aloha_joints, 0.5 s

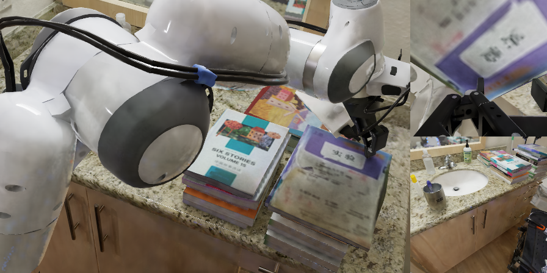R joints -64 24 6 -95 -17 135 25, 648 363 188, 33 1 -94, -25 97 -8, 60. Camera 210 -266 813, 13 72 -68, 99 -10 8
[-1.109, 0.422, 0.105, -1.650, -0.294, 2.365, 0.438, 0.68]

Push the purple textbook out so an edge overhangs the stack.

[-1.116, 0.369, 0.095, -1.647, -0.226, 2.272, 0.481, 0.68]
